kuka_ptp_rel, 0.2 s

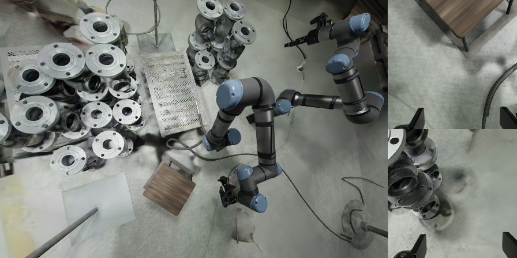R joints -72 -54 -112 -78 82 16, 376 -316 595, 47 0 -88, 0 -100 -1, 88. L joints 76 -65 -132 -73 82 90, -245 500 349, 4 13 -99, 97 -25 1, 88. Camera 139 709 1172, 4 -27 -96, -47 -85 22

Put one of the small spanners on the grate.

L: PTP_REL {A1 7.15, A2 -2.81, A3 -0.83, A4 3.51, A5 1.47, A6 1.68}
